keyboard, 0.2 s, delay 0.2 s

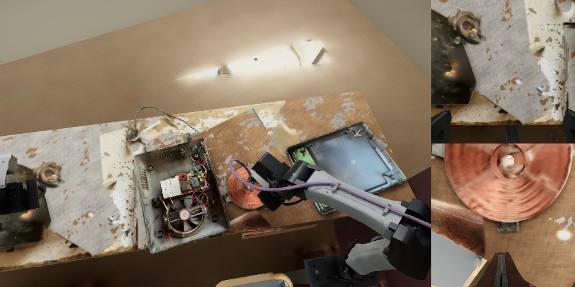R 170 845 253, -10 99 11, 74 0 67, 0. L -479 653 204, -5 89 45, 99 -2 15, 90. Camera 951, 0 88 47, 100 0 0

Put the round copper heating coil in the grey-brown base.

R> d3 f17 j1 z41
